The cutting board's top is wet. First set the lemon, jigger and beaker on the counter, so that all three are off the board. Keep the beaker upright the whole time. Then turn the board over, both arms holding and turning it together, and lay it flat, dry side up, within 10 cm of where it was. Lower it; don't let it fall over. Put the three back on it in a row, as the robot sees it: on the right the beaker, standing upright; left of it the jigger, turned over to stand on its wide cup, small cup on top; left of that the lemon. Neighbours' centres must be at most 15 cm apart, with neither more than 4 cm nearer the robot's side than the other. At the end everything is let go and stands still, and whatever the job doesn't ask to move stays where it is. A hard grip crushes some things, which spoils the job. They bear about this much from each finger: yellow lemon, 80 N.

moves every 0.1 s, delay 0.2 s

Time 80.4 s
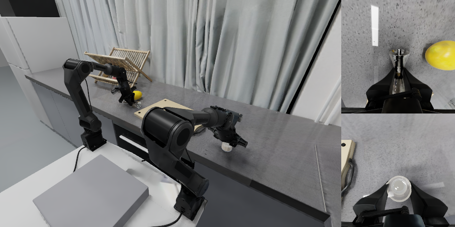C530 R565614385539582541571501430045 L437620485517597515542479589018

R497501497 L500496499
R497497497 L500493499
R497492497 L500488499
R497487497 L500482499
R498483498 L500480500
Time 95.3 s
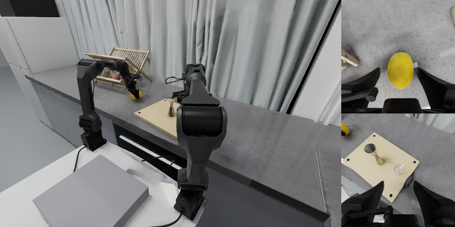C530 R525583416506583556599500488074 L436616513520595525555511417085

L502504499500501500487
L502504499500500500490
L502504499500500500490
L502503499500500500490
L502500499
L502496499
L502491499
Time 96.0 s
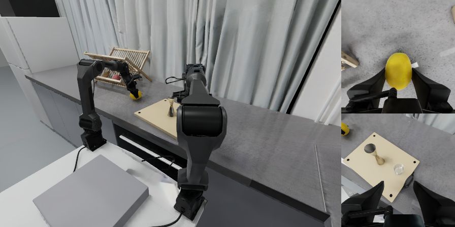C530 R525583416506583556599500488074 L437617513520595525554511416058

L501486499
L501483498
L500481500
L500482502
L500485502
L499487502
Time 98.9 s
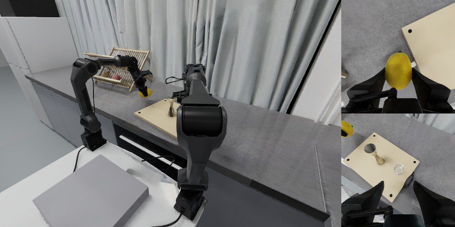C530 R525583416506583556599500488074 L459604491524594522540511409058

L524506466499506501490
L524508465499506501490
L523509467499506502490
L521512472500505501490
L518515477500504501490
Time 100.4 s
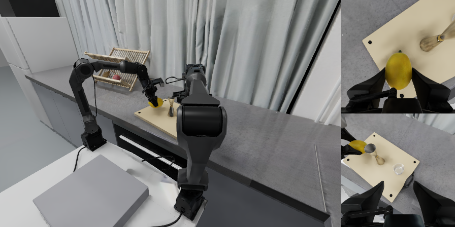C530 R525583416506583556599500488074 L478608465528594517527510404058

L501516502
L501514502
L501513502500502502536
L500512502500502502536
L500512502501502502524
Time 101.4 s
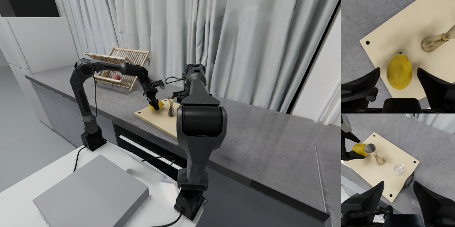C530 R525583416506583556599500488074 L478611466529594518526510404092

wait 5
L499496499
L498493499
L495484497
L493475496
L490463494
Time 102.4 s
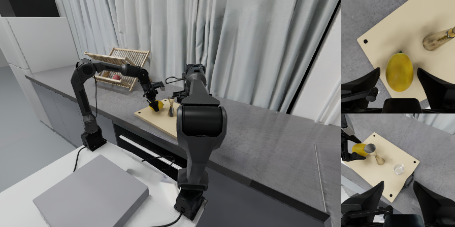C530 R525583416506583556599500488074 L478613466527595517525511404092

L488456493
L485452491502500496500
L482451489504500494500
L481454489505500491500
L481458489506500490500
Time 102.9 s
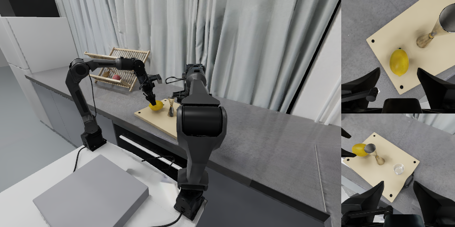C530 R525583416506583556599500488074 L474600463528594518525511404092

L486470492505500491500
L489482494504500494500
L494493497502500497500
L498497499
hold
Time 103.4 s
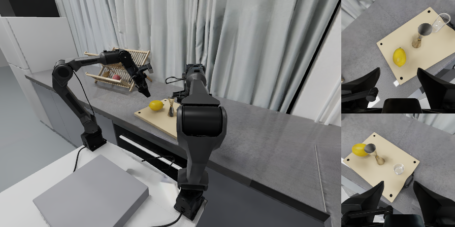C530 R525583416506583556599500488074 L468586460539589525526515405092

L502499501
L502498501
L502498501
L501499501
hold
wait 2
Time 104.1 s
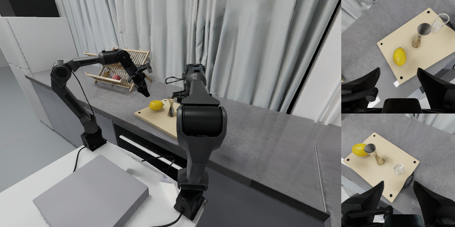C530 R525583416506583556599500488074 L467586459540588525526516405092

hold
hold
hold
hold
hold
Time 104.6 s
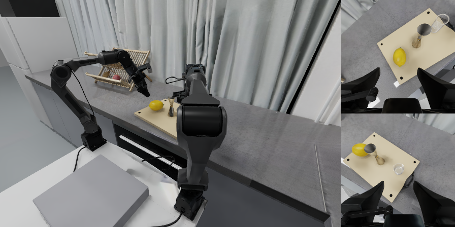C530 R525583416506583556599500488074 L468586460540588525526516405092

hold
hold
hold
hold
hold
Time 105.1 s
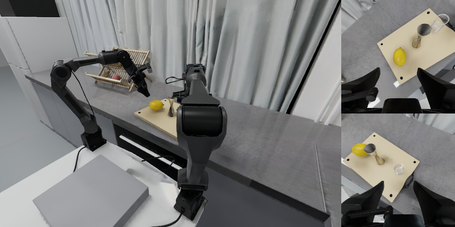C530 R525583416506583556599501488074 L468586460540588525526516405092

hold
hold
hold
hold
hold
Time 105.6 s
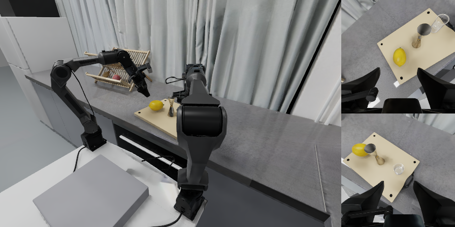C530 R525583416506583556599501488074 L468586460540588525526516405092

done
